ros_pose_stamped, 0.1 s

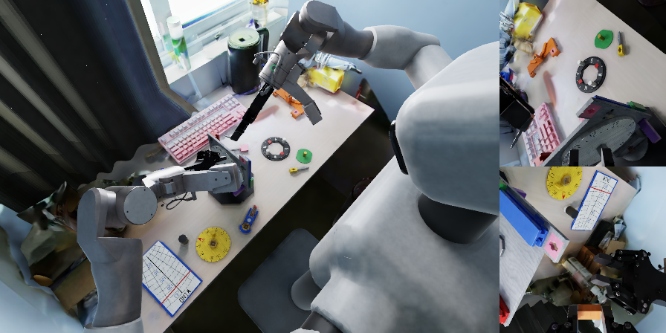R 390 6 309, 3 74 -67, -48 60 64, 22. L 373 73 264, 7 -81 -58, -66 40 -63, 21. Camera 91 256 798, 37 -36 -85, -69 -72 0
right_pose: {position: {x: 0.3904, y: 0.0061, z: 0.3092}, orientation: {x: -0.222, y: 0.887, z: 0.388, w: 0.115}}
right_gripper: {position: 0.0223}
left_pose: {position: {x: 0.3733, y: 0.0729, z: 0.2641}, orientation: {x: 0.332, y: -0.826, z: 0.436, w: 0.133}}
left_gripper: {position: 0.0208}

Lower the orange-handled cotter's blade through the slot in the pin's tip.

right_pose: {position: {x: 0.3906, y: 0.0060, z: 0.3092}, orientation: {x: -0.222, y: 0.887, z: 0.388, w: 0.115}}
right_gripper: {position: 0.0000}
left_pose: {position: {x: 0.3878, y: 0.0645, z: 0.3230}, orientation: {x: 0.186, y: -0.888, z: 0.421, w: -0.016}}
